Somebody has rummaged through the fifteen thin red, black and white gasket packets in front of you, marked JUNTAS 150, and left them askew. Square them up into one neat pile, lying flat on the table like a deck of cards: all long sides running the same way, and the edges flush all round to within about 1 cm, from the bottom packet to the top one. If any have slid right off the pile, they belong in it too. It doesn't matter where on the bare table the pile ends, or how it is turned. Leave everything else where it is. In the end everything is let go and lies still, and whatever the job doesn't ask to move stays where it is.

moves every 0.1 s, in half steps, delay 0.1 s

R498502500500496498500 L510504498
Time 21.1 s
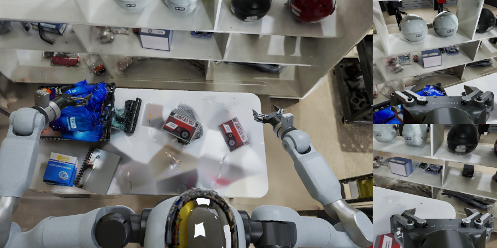C570 R603788382480558579597500525102e651732239 L400750383528560575594498466102e374702237

R498502498498494498500 L523508496498504502500
R499504496497488493500e516460515 L548516489498508502500
R497504493495482491500e519452519 L565522486497510504500
R501504494497486493500 L555520486496508501500
R503506496497486493495 L557518487496508501500
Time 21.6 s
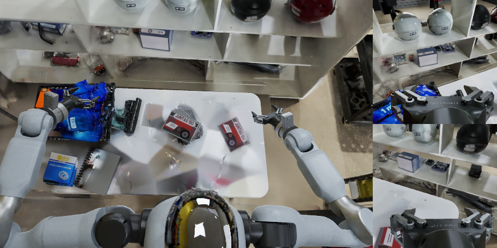C570 R602789381474560575594497535102e654726242 L410753381531561573592499462102e374701237

R497508493495482491495 L563522486497508504500
R501506496495480491500e509474518 L578526482495512503500
R502504498499488496500e508474513 L551516488496508501500
R506504499499490494500 L546516489498508502494
R497508493495484491500 L557522487497508504494
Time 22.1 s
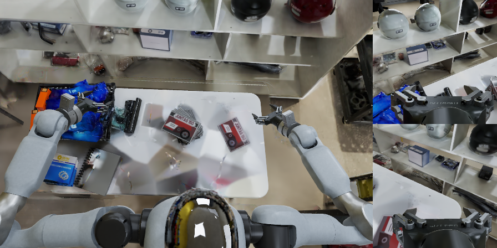C570 R600790380467564570588493547098e655723244 L422757379534564570590500456101e374701240

R497504493495480491500 L576526482495512503495
R500502498499488496500 L551514488496508501500
R500504498499488494495 L547516487496506501500
R497506493497482491495e501490516 L559522487497508504500
R497504495495482493500e501490520 L576528480495512503500
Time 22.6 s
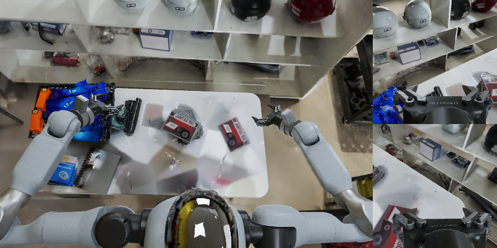C570 R598792378461568562578489561095e655722247 L437763376536567565587502450096e374699244

R502504498497490495500 L549516485498508502500
R502504500499488494500 L547514487498508502495
R495508493497482491500 L559520487495508503495
R495504495495480493500 L576524482495510503500
R496502499497488495500 L547516487498508502500
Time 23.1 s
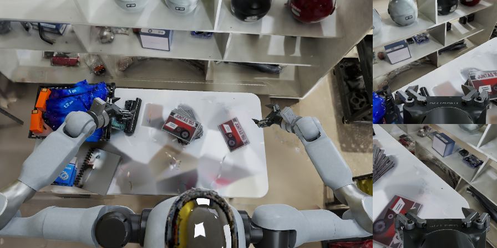C570 R597793376457573553567487573094e655722251 L452767373539569561583503444092e374698252

R498502502499490496495 L547518485498508502500
R493506493497484493495 L557520487497508504500
R495506495497480491500 L576524480495512503500
R496502499499488496500 L547516487496508501500
R496504499497488495500 L545516487496506501495
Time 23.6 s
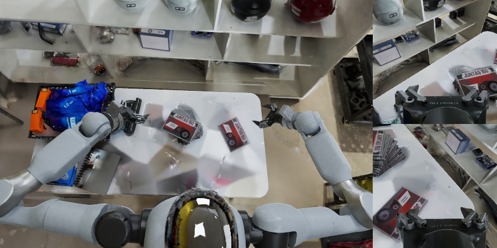C570 R596794375455576546557485581089e654723255 L465771369542572556578503438092e375696261

R495506495495482493500e498496524 L557520487497508504495
R492504497497480493500e498496526 L574526481495512503500
R498504500499488496500 L545516487496506501500
R496504497499488496495 L542516488498506502500
R495506493497482493495 L557520487498508502500
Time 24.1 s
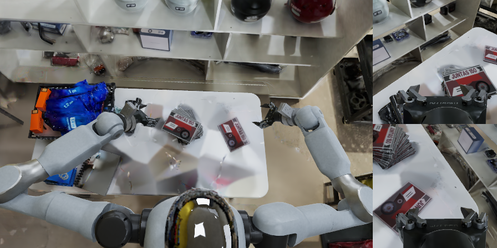C570 R595796373453580537544485588088e653723260 L477776367543574552575504434088e378694272

R493506495495480491500 L574524479495512503500
R496504499497488495500 L545516487498506502500e519480546
R494502501499488496500 L545516487498506502495e521476546
R497506495497484493500 L555520486497508504495
R491504494497480493500 L570522483495512503500
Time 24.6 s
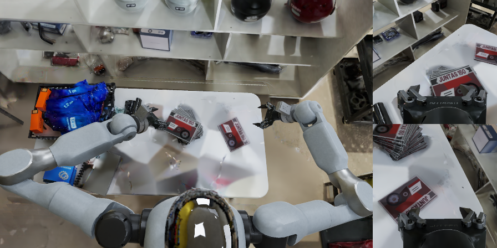C570 R594797371453583529532486594085e652724264 L490780364545576548570503429085e383691283

R496504497499488496500 L542516490498506502500
R496504499497488493495 L541514494498506502500e531478547
R497506493495482491495 L556520489495508503500e545472562
R490504496497480493500 L567520486497510506500
R496504499499488496500 L537514494500506502500
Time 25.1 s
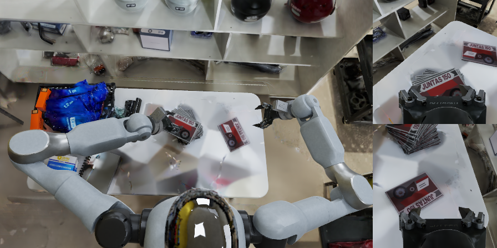C570 R593798369454587518515487598081e650725270 L506785360546579541564503423083e393687299

R496504497497488495500 L542514492498506502495
R495506493497482493500 L554520490497506504495e554482555
R493506495497480491500 L571522485495510503500e569478563
R494504497497488495500e497486522 L537516494498506502500
R494502499497488495495e496482524 L537514496500506502500
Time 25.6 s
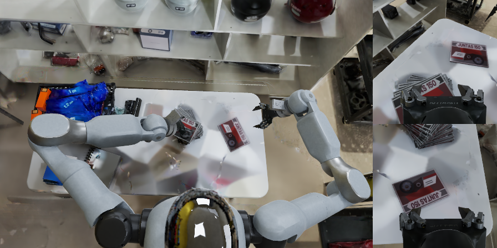C570 R591799368457590510501489599081e648725275 L519789357547581536559502419079e406685312

R501506496497482491495 L554522488497508504500
R497506495497480491500 L571522485495510503500e575490552
R494504497497488495500 L541514496498506502500e552482532
R494504497497488495500 L539514498500506502495
R497506495497482491500e494480527 L552520492497506504495
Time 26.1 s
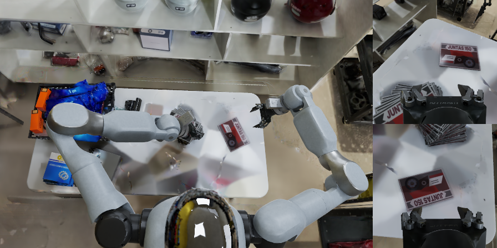C570 R591801366461592502487492599077e646723280 L531794355547582531553502415078e418684320

R493506495497478491500e493474531 L569522485495510503500
R496502497497488495500 L539514494497506504500
R497504495497488495495 L539516496497504504500e553492521
R497508493497482493495 L554522490497506504500e571492525
R493510495497480491500e489480531 L569522488498510502500
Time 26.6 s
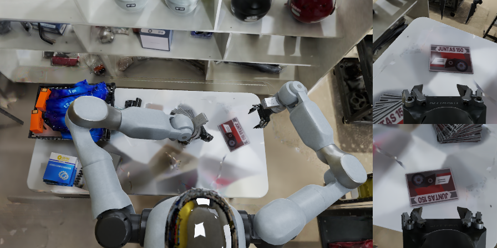C570 R590802364467594494472496596073e644720286 L545798351547585526547501412074e432685327

R495520495495482491500e489478531 L558536493498508502500
R497530495495484493500 L552548494497506504500
R499528496497490495500 L533536495
R500538498 L516540501
R500550498500498498500e492494513 L508550503500502500500e527522506
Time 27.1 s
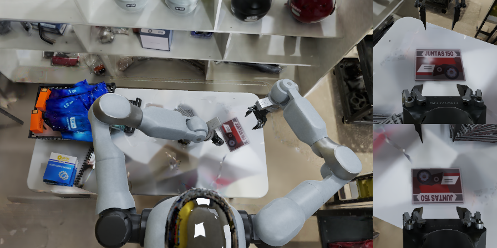C570 R589807364472595489462500592072e642719291 L556807349546586522543500410074e445689331

R499554494e492492515 L504554499e527522506
R503540496 L501542504
R502532500 L500534502
R500528500 L500528500
R500526498 L500522500
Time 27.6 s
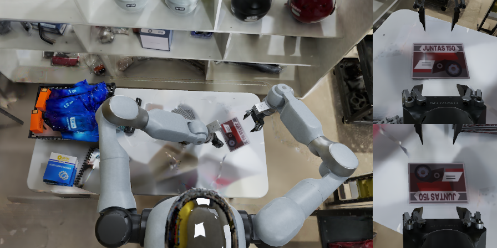C570 R589818363473596489461500592072e640719293 L557818349546586521542500409074e450695332

R500520498e494492511 L502518500
R500516498e496488512 L500514500
R502512500 L500514500
R500514502 L500516500
R500516500 L500518500
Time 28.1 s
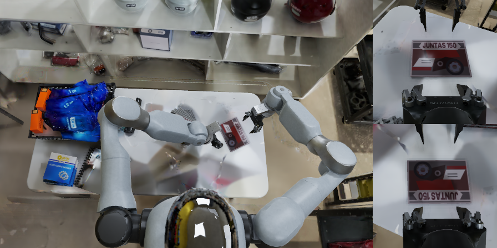C570 R589822363473596489461500592072e640718294 L557821349546586521542500409074e451697332

R500512498 L502510500
R500506498
hold
Re497492506
Re497492506
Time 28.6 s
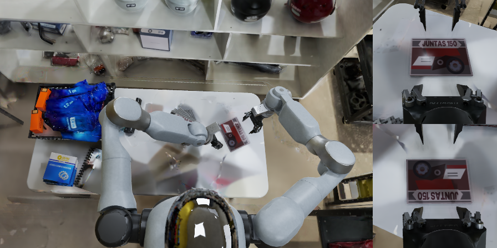C570 R589824363473596488461500592072e639719295 L557823349546586521542500409074e451698332

hold
hold
hold
hold
hold
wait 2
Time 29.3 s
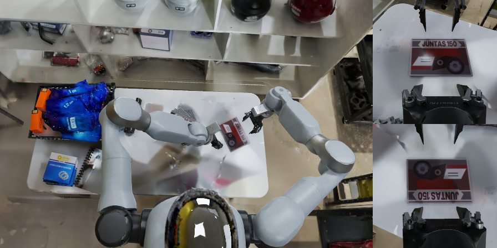C570 R589823363473596488461500592072e639718295 L557823349546586521542500409074e452699332

R500504500500498500500 L502504500
R500510502 L506510503
R502510502 L506510503
R504512499 L506510503
R505514497 L506510503
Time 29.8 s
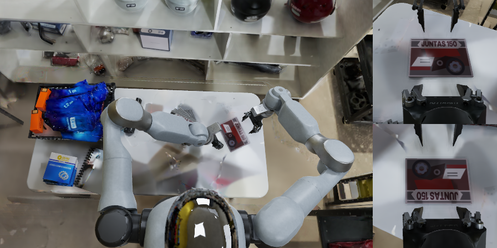C570 R589825364473595488460500592072e638718296 L558824349547586521542500409074e453700333

R503512496 L504510503
R503512496e494494509 L503510505
R504514499e494494509 L508512503
R506510499 L506510501
R504510501498498500500 L506510503
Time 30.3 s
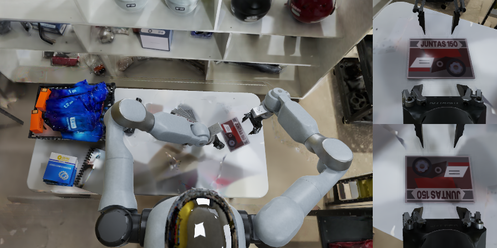C570 R589827363473596488460500592072e638718297 L560827349547586521542500409074e455702333

R502512500 L505510505
R502510498 L506508503
R503512496 L502510502
R503514496 L500512502
R501518496 L498516500
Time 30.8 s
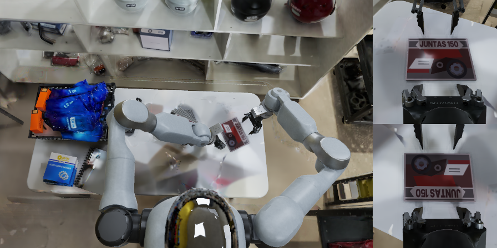C570 R590829364473595487459500591072e637719298 L561829350547586521542500409074e456704333

R503518496 L500514502
R500500500 L500500500
R500500500500500500500 L500500500500500500500
R500500498
hold
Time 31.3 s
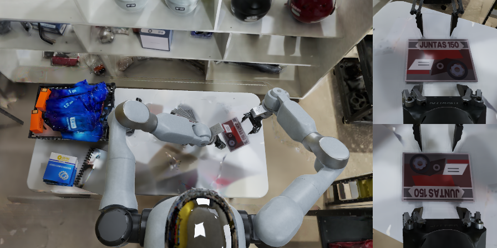C570 R589830365472595488459500591072e636719298 L562830351548585522542500409074e457705333

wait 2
R502504498
R502508498
R502510498
R500500500
hold
R500500500
hold
R498498490 L500500500
R495496481498502498500 L504500503499498504500
R493498483 L507500505
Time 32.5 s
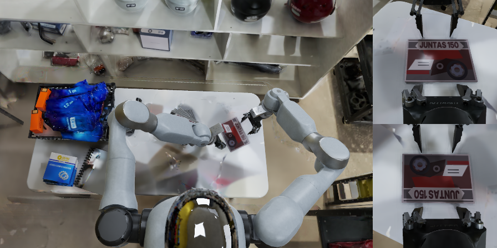C570 R588829363473595488460500592072e637719298 L562830351547586522543500410074e457705333

R489500490 L513498506
R489500494 L511498506
R485498494 L511498506
R483496491 L511498506
R479496491 L511496506
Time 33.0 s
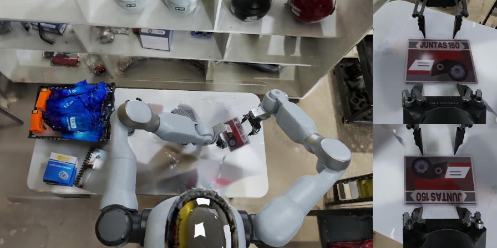C570 R589829363475596488461501592072e638718297 L564830351545587521543500409075e459704333

R477490490 L513488506500500498495
R475482490 L513482506500500498495
R469470493499496504500 L507466507
R464462494499496504500 L502452510
R456440499499494504500 L496428514503496496500
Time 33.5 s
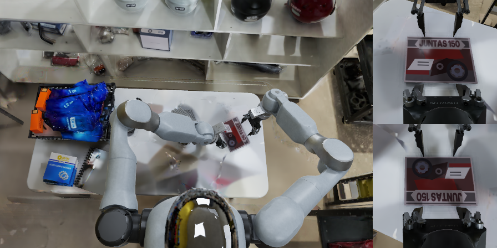C570 R587825362475596489461501592072e638716297 L562827351544587520542499409071e457701333

R450424498499494506500 L492412513503494496500
R447416500499492506500 L490404515505496495500
R448418498499492504500 L490404511505496495500
R454434497499494504500e498462512 L496420512503496494500
R460450496499494504500e496464512 L502434510503498494500
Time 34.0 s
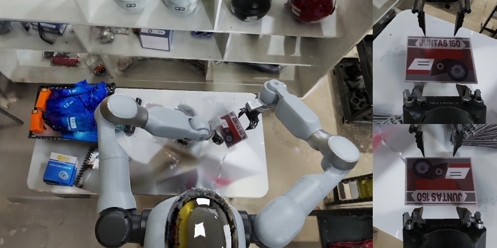C570 R580807364475596488458500591072e639711298 L555809352543587522546500411071e449691332

R471476493 L511458510
R475492492 L517474509
R480500489 L519480507
R480498489 L519480507
R480498489 L519480509
R481498491 L521480509
R481498491 L521480509
R481498491 L521480509
R471498493 L511480510
R459498493497496504500 L500480510503498494500
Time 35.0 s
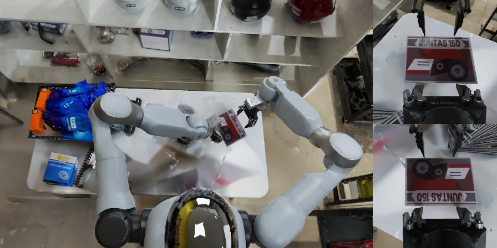C570 R578804364475596488457500590072e638707300 L553807352543587522547499412071e444687331

R434498498497492504500 L476482512503494494500
R415498503499488504500 L459482514505492495500
R435498500499492504500e473486532 L477480515505494497500
R438498498497492504500e470484534 L477480515505496497500
R425498500497490504500 L465480515503494494500
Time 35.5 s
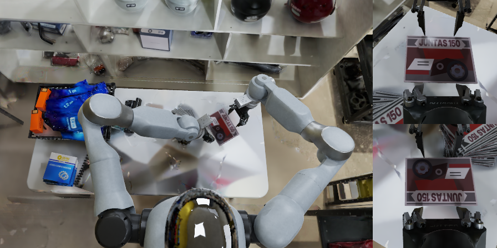C570 R566804366476596487453500588072e632707306 L542807352541588524551500414071e436686328

R415500503499488504500 L457482518503492494500
R417500501497490504500 L459482516505492495500e460478482
R413500501497490504500 L455480517505492495500e459478479
R415500501497490504500e447490540 L457480516505492495500
R415500501497490504500e443488540 L457480518505492495500
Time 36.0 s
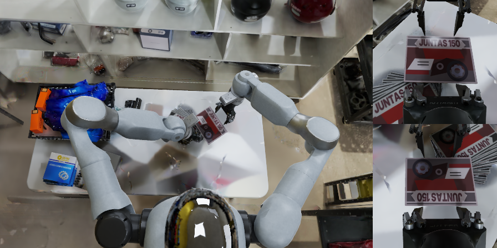C570 R549804368476596485446500584072e621706315 L526807353539588527557499418071e425683324

R415498503498488502500 L456480519505492495500
R419498501498488502500 L458480520505492495500
R419498499497490504500 L459480518505492495500
R415500499497490504500 L454482519505492495500
R417500499497490504500 L456482519505492495500
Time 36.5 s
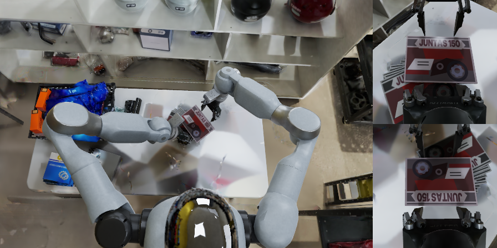C570 R532804371478596483440500580072e608705323 L510807354538588530563499423071e413681317

R417504499497490504500e431496528 L456486519505492497500
R415506499497490504500e427496527 L454488519505492497500
R438504496498492502500 L475486520505496495500
R455508493498494502500 L491490519505498495500
R461514492497494504500 L495494519505498495500
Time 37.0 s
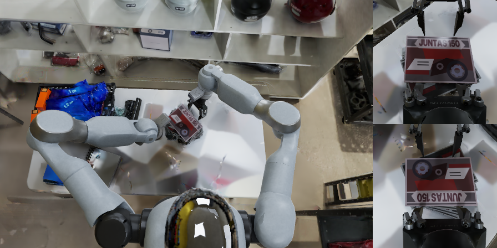C570 R519805374479596482436500577072e595705328 L498808355536588532567499426071e405681311

R467516489497494504500 L499498516505498497500
R478514488 L509496518507500497500
R489510492 L508492513507500497500e493508495
R496506497 L501490506
R502504502 L496488501
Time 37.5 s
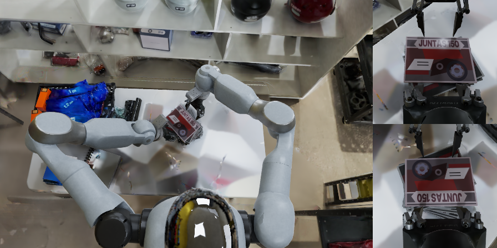C570 R517808374478596481434500575072e592707329 L496810355536587534568500427070e403683309

R509504507 L493490495
R514498512e496488501 L489490490
R514496512e498484502 L492490489
R514492516 L493488491
R508494511 L497492493
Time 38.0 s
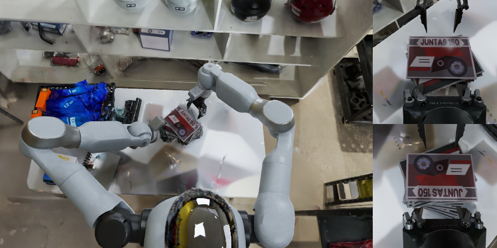C570 R519807376478595480434500575072e592705329 L493808353537586535568500427070e399682305

R509488509 L495486493
R509482507 L495478493
R507484507 L499482496
R505492505 L502492498
R502496502 L502496500
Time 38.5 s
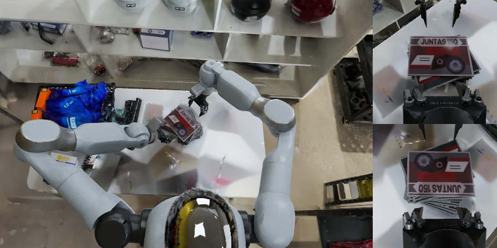C570 R521805377478596480434500575072e592704329 L492806352537586535568500427070e397681303

L502496502
L502496502
L502496502
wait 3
R503496505500502498500 L500492498498500502500
R507494507 L499488494495502503500
R514488512503500496489 L494484489491502509490
R522486516505500495489 L487486482486500514490
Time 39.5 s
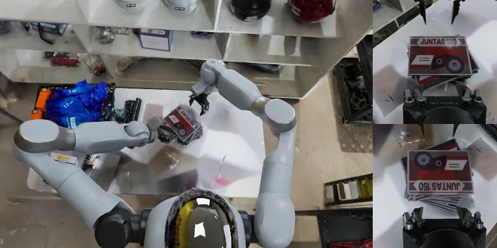C570 R522803379479596481434501575069e592703329 L491804350534589531568499426068e399678304

R533490523507500493481 L483486479485500518483
R539498524505500493487 L477492476482500522488e556438531
R533514519505500495485 L481508479483500520485e570440541
R531528519505500495491e494498501 L480524489487500518491
R521552509503500494492e486514502 L483550491490500513492
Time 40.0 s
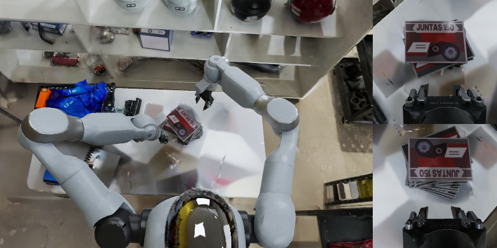C570 R530804384483597485434500575046e593703329 L487804344519597517568499426045e409669310

R513566506 L490564496495500507500e556508543
R502572498 L494568499e556512543
R503566496 L494560501499498504500
R501554496 L496550501
R498532498 L499530504
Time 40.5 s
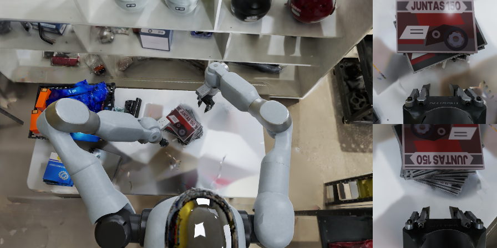C570 R531818385484598486435500576042e590708329 L486819343515598514568500427042e419672318

R500526498 L499524504e526504516
R500528500 L499524504e528502517
R501530496 L498524502498500502500
R498526498 L498520502
R498520498 L500518502
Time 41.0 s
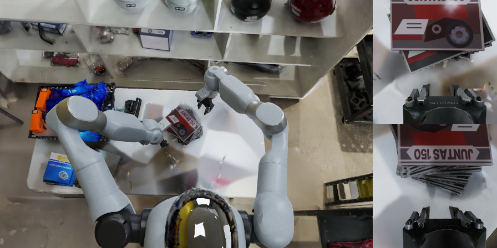C570 R531824385484598486435500576042e588712329 L485824344515598514568500426042e424674321

R500518498 L500514500
R500518498 L500514502
R498518498e499522496 L499514504
R498518498e499522496 L499514504
R495510495 L499508504e513502506
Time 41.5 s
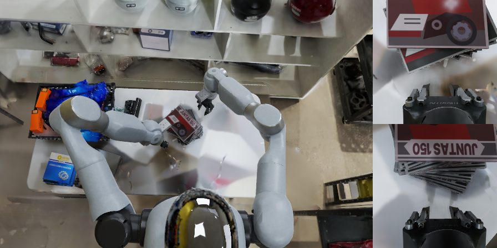C570 R531827385485598486434500576042e587715328 L485828343515598513568500427042e425677322

R500506498 L499504504e511498506
R496502499
R498502498
R498502498
R498504498
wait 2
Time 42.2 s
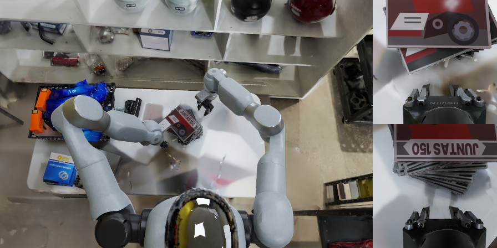C570 R532828385485598486434501576042e587716328 L485828344515598513568500427042e426677323

hold
hold
R489500492 L509502507
R478500482 L518504515500500502500
R473500478 L521504520
R477500480 L521502520
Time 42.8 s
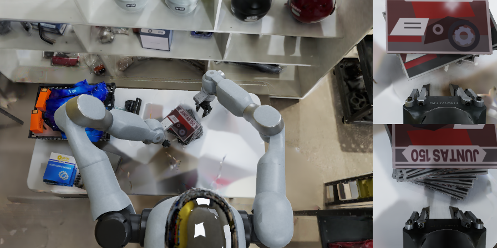C570 R528828382485598486434501576042e587716328 L488829346514598514568500427042e429677324

R481500481 L521502520
R479500480 L524502518
R479498480 L523502520
R475498476e507510497 L523500522e529498511
R473498476500496502500e507512495 L523498524502500500500e527496508
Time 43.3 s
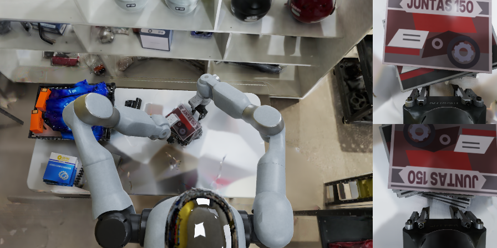C570 R523829378485598487435500576042e587716328 L493829351514598513568500427042e433679326

R472500471 L520496525
R477500476 L521496522502500498500
R475500476 L523494520
R475500478497498504511 L521494520505500497511
R473500476495496505511 L525492522505500495511
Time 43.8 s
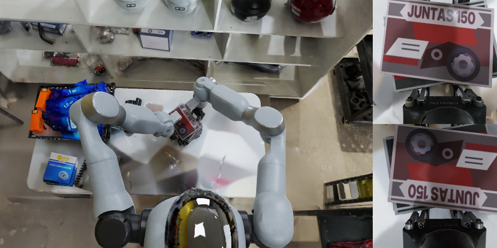C570 R520829375486598487434500575044e588717328 L496829354513598513568501427044e438679328

R475502478495496505521 L525494522505500495521
R475504478495498503516 L523496522505500497516
R475504478497498504522 L523496520505500497522
R473504478497498504515e499518496 L521496520505500497515
R475506476495496503520e497520495 L522496518503500496520
